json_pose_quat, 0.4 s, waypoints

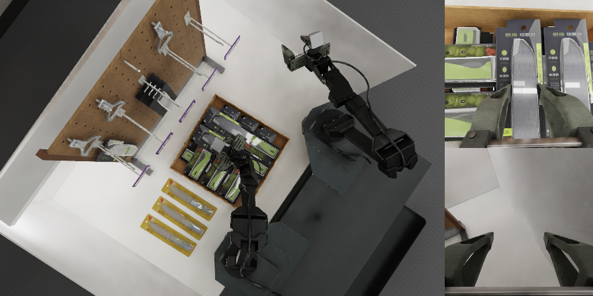R 288 -433 272, 75 -35 -56, -48 -87 -9, 69. L 290 -9 65, 51 -3 -86, 6 -100 8, 38. Camera 251 54 1436, 3 -4 -100, -82 -57 0
{"right": {"position": [0.288, -0.433, 0.272], "rotation": [0.076, 0.850, -0.239, 0.462], "gripper": 0.069}, "left": {"position": [0.290, -0.009, 0.065], "rotation": [0.028, 0.963, 0.041, 0.264], "gripper": 0.038}}

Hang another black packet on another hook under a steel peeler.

{"right": {"position": [0.287, -0.433, 0.272], "rotation": [0.072, 0.852, -0.235, 0.463]}, "left": {"position": [0.288, -0.008, 0.093], "rotation": [0.031, 0.964, 0.040, 0.262], "gripper": 0.000}}
